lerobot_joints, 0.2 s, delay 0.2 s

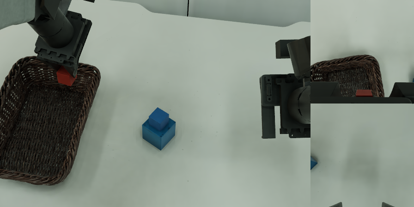R joints 25 74 50 -32 9 13, 275 -192 166, 57 10 -82, 16 -99 -1, 74. L joints -9 106 78 -38 1 3, 391 235 133, 40 -9 -91, -22 -98 0, 25. Camera -220 -23 860, 60 8 -79, 13 -99 0
{"right_j1.pos": 24.8, "right_j2.pos": 74.0, "right_j3.pos": 49.7, "right_j4.pos": -31.6, "right_j5.pos": 8.6, "right_j6.pos": 12.8, "right_grip.pos": 99, "left_j1.pos": -9.4, "left_j2.pos": 106.3, "left_j3.pos": 77.8, "left_j4.pos": -37.7, "left_j5.pos": 1.3, "left_j6.pos": 2.9, "left_grip.pos": 33}

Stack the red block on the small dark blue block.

{"right_j1.pos": 24.8, "right_j2.pos": 74.0, "right_j3.pos": 49.7, "right_j4.pos": -31.6, "right_j5.pos": 8.6, "right_j6.pos": 12.8, "right_grip.pos": 100, "left_j1.pos": -20.5, "left_j2.pos": 104.1, "left_j3.pos": 79.7, "left_j4.pos": -40.6, "left_j5.pos": 0.4, "left_j6.pos": 1.1, "left_grip.pos": 0}
